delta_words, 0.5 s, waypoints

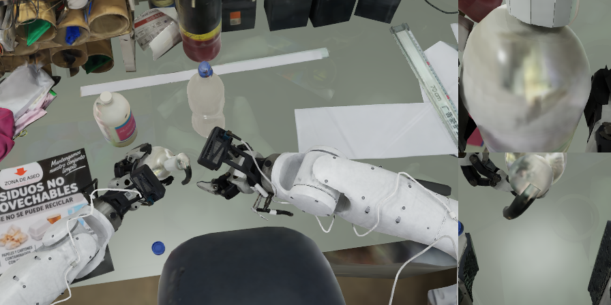R -39 1018 397, -78 54 31, 38 1 93, 77. L -153 1113 444, 57 24 79, 55 60 -58, 76. Camera 1230, 0 92 39, 100 0 0

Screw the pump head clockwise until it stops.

R left 18 up 11 away 2 tipnear 3 cw 2 tipright 8 open 1 L left 9 up 10 away 5 tipaway 3 tipleft 5 close 41
